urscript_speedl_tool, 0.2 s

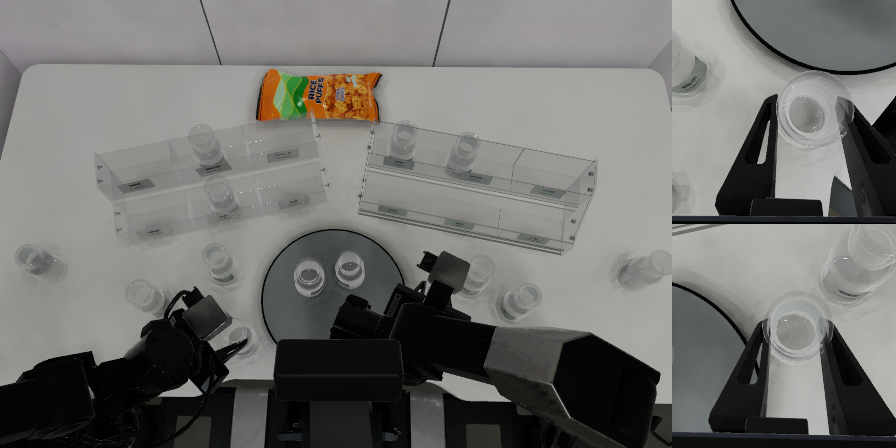R 137 791 194, 30 71 63, 90 1 -44, 31. L -151 787 135, 56 70 44, 64 -2 -77, 38. Camera 865, -1 93 36, 100 1 0

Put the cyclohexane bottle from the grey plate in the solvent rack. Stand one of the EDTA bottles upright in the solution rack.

speedl(in_tool([0.013, -0.001, 0.003, 0.00, -0.02, 0.06]), a=5) # right
rq_move(203) # right
speedl(in_tool([-0.002, 0.000, -0.002, -0.01, 0.00, 0.02]), a=5) # left
rq_move(201) # left
